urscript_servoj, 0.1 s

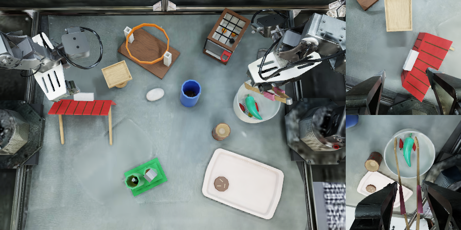R joints -25 -22 25 4 89 49, 80 -256 219, -8 -1 -100, 29 -96 -1, 33. L joints 26 -27 37 0 65 3, 119 238 181, 10 -24 -97, -92 -38 0, 64. Camera -122 -7 845, 21 -2 -98, -1 -100 2
servoj([-0.4288, -0.3891, 0.4417, 0.0671, 1.5452, 0.8477]) # right
rq_move(126) # right
servoj([0.4620, -0.4789, 0.6488, -0.0078, 1.1310, 0.0489]) # left
rq_move(4) # left

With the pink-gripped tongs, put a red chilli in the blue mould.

servoj([-0.3834, -0.4271, 0.5001, 0.1004, 1.5568, 0.8578]) # right
rq_move(127) # right
rq_move(0) # left
